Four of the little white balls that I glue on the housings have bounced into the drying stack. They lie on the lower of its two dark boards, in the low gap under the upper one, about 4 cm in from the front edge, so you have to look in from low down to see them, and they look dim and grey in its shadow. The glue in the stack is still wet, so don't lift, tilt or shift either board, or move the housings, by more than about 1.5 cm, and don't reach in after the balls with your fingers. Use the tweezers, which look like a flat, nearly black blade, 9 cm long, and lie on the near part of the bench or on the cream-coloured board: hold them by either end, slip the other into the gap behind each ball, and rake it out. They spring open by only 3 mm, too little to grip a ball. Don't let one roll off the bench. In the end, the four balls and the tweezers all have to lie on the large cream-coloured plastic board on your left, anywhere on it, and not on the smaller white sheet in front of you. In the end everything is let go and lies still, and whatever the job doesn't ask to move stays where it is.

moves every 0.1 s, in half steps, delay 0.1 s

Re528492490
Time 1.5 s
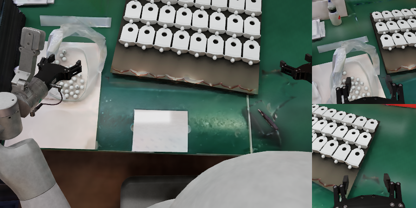C572 R595681340476560576596502528071e591670218 L436679339521559578597497476071e448671221

Re553482481
R504506496e567474476
R504506496e569470478
R504506496e567466480
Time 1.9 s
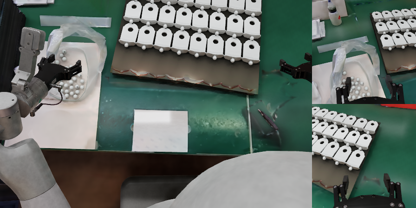C572 R594680341476559577596503528071e599667216 L436679339521559578597497476071e448671221

R504504496e565464484
R506508496e573456484
R508510496498500494500e579448486
R510510495498500494500e579442488
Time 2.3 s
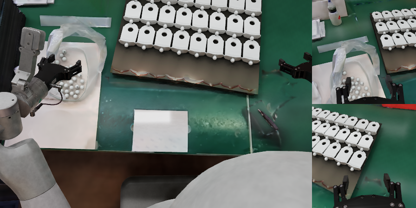C572 R593679341475558577596504528071e610661213 L436679339521559578597497476071e448671221

R508510494e578438492
R506506496e578432496
R504506498e576428500
R504506498
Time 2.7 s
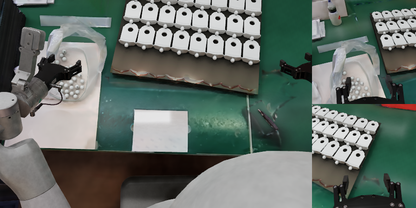C572 R594680341475559577596502529071e621653211 L436679339521559578597497476071e448671221

R504506496
hold
hold
hold
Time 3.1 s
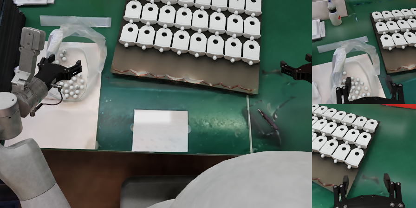C572 R595681340476560577596501529071e626648211 L436679339521559578597497476071e448671221

R497512486494498500460
R498524472490492499460
R500536458488486497460
R503542450486484493478
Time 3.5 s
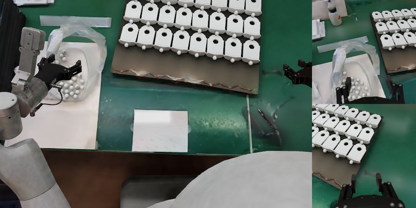C572 R594683338474562574595502531041e628646211 L436679339521559578597497476071e448671221

R503550444483484491490
R503548446484484493500
R503548446484484493500
R505546446485486491500
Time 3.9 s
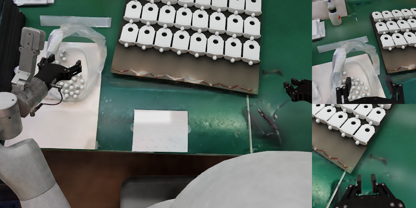C572 R594693326469572562590501543019e633637207 L436679339521559578597497476071e448671221

R501546444485484491500
R499546444485484491500
R501546444485484491500
R499546446486484493500
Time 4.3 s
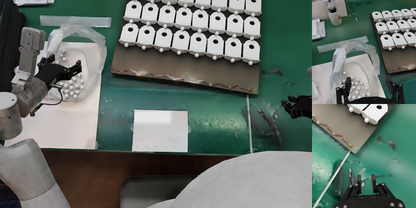C572 R594702316468579551585500553019e636631206 L436679339521559578597497476071e448671221

R500530466490490495500
R501524474492492494500
R501522474494492494500
R500524472494492496500
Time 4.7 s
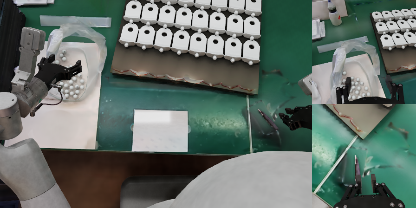C572 R595708308468584543580500560019e638627207 L436679339521559578597497476071e448671221

R499520476494494496500
R499512486
R499508490498498498500
R499508490498496498500
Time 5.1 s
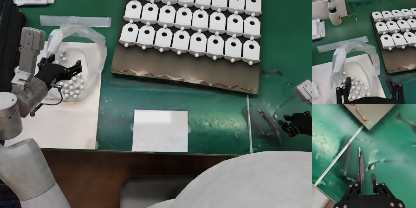C572 R595711304469586539578500563019e639625207 L436679339521559578597497476071e448671221

R499508488
R499508490498498498500
R499508490496498498500
R497508490
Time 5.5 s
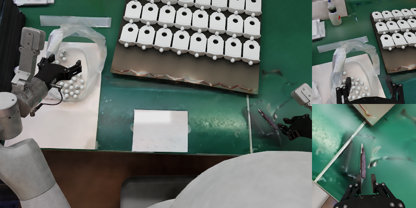C572 R595713302469588537576500565019e639624207 L436679339521559578597497476071e448671221

R500504494498498500500
R500504496
hold
hold
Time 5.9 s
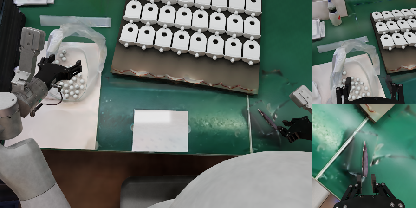C572 R595714301469588535575500566019e640624208 L436679339521559578597497476071e448671221

hold
hold
hold
hold
R496516502500502500500
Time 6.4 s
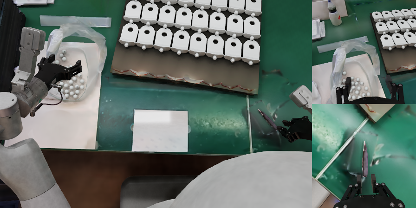C572 R595714301469588535576500566019e640624208 L436679339521559578597497476071e448671221

R496528504500506500500
R494528506502506500500
R494522506
R494520504500504500500
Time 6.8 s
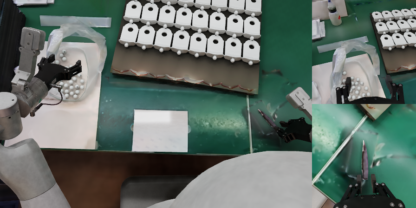C572 R594719301470588536577500563019e639627209 L436679339521559578597497476071e448671221

R498512504
R500510502
R502512500
R500512498
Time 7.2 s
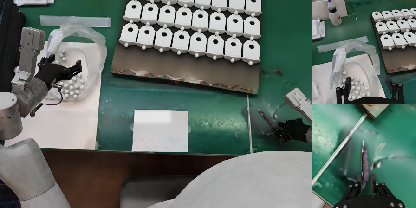C572 R594722302471588537578500562019e638630209 L436679339521559578597497476071e448671221

R500512500
R500512500
R500506500
R500506496
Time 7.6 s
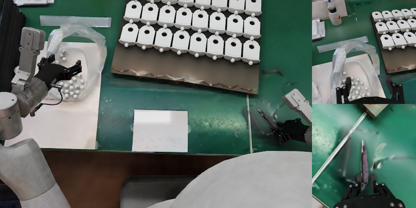C572 R594723302471588537578499562019e637631209 L436679339521559578597497476071e448671221

R500506494
R500506494
R502506494
R502506494
R500506494
R500506494
R502508494498500500494
R502510494498500500494
R500508492498500500491
R497508490498500500493
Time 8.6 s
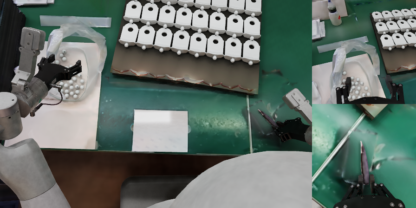C572 R594723303471588538578499562014e637631209 L436679339521559578597497476071e448671221

R497506490498500500494
R498506492498500500495
R498506492496500500495
R498506492496500500495
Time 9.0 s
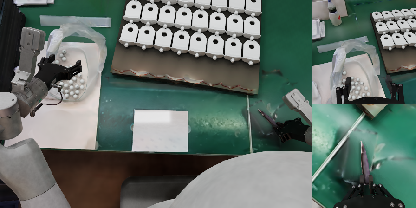C572 R594724303471588538578499562009e637631209 L436679339521559578597497476071e448671221

R498506492498500502504
R498506492
R499506490
R499506490
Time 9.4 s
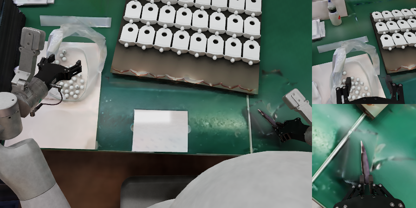C572 R594724303471588538578499562009e637631209 L436679339521559578597497476071e448671221

R499506490
R500506492
R500506492
R482492497496500500490
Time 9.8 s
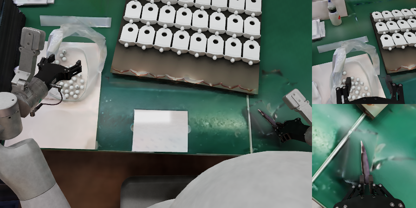C572 R594724303471588538578499562009e637631209 L436679339521559578597497476071e448671221

R464480502
R445472511
R437470521
R431480524
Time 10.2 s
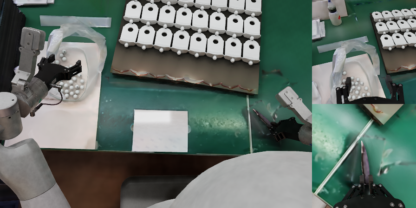C572 R588721303471589536578500562009e636634210 L436679339521559578597497476071e448671221

R429486526
R427490526
R427490526
R427490526504498502492
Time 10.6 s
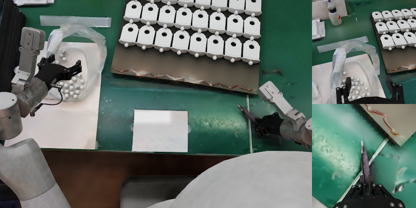C572 R576720306471589536578500562009e632641214 L436679339521559578597497476071e448671221

R429490526
R429490526502498502492e472536540
R429490526e470532544
R431490526
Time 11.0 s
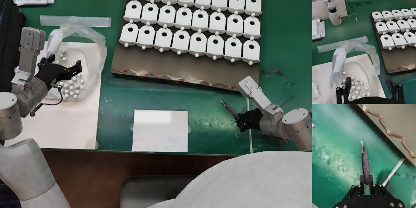C572 R561720310471589536578500563009e624651220 L436679339521559578597497476071e448671221

R429490524502498502492
R429492524
R431492524502498502492
R429492524e458526542
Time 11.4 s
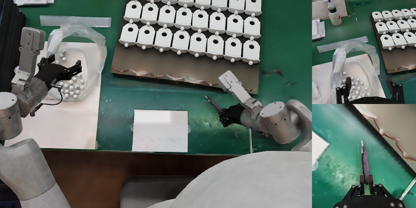C572 R549719313471589536577500564009e616658227 L436679339521559578597497476071e448671221

R429494524500498502492e458522544
R431492524
R429492524
R429492522502498502492
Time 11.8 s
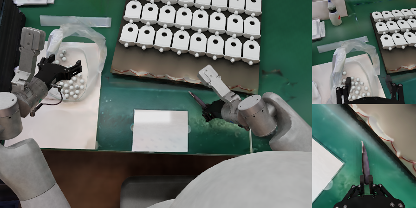C572 R535719317470589535577500564009e608662235 L436679339521559578597497476071e448671221

R433492522
R433494522e465502554
R433496522500498500492e461502550
R459494520
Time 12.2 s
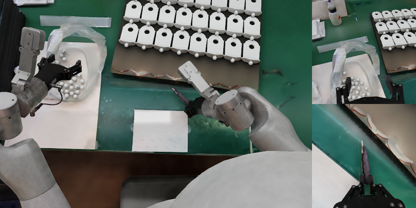C572 R523719320470589535576500565009e601664243 L436679339521559578597497476071e448671221

R461494514
R463500512
R459500510e482494531
R472500510e496488532
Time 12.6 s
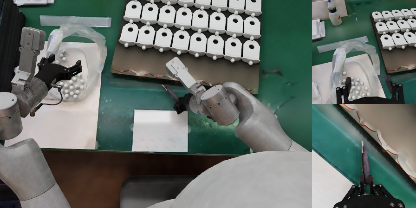C572 R514720323470589535576501565009e595664248 L436679339521559578597497476071e448671221

R483498513
R485500511
R480500507
R484498507e503486526
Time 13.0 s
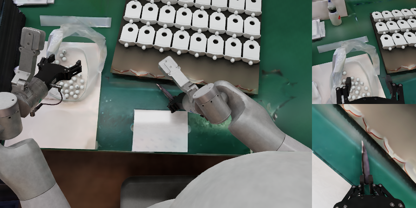C572 R511720324470589535576500565009e593663253 L436679339521559578597497476071e448671221

R486498507e508482530
R493498512
R491498511
R488498505
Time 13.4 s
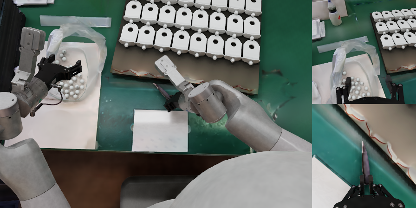C572 R508721325470589535576500565009e593661256 L436679339521559578597497476071e448671221

R492498504e505488518
R496498502e509488516
R504496508
R500496504
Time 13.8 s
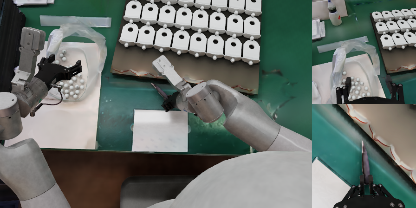C572 R507721325470589535576500565009e593660258 L436679339521559578597497476071e448671221

hold
hold
Le473494487
Le447486475
L498506496e434480470
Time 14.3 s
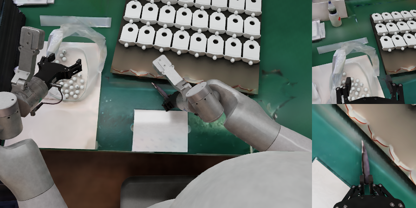C572 R507721325470589535576500565009e593660259 L436678340522558578597497476071e445670220

L500504496e432476472
L498506496e426470472
L496508496e420462470
L496510496e416456473
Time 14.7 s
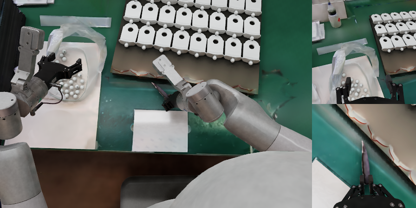C572 R507721325470589535576500565009e593660259 L436678340522558579597497475071e435667216

L498508496e414450475
L498508496e408440475
L498506496e400430475
L498508494e399422480
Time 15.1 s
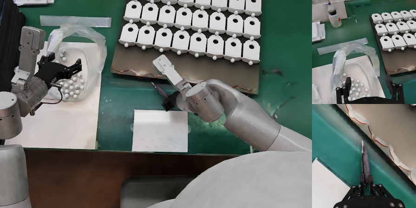C572 R507721325470589535576500565009e593660259 L436678340522558579597498475071e427663213

L498508494e417430485
L498508496
L498506496
Le470472496
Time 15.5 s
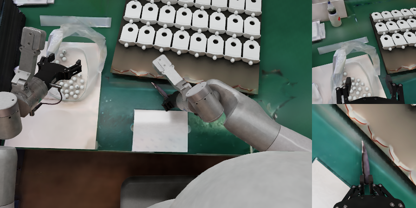C572 R507721325470589535576500565009e593660259 L436678339522559578597498475071e416655211

Le472474498
hold
R494500504500506500492 L504502498498502498462
R488500509500514500492 L504504498498504500462
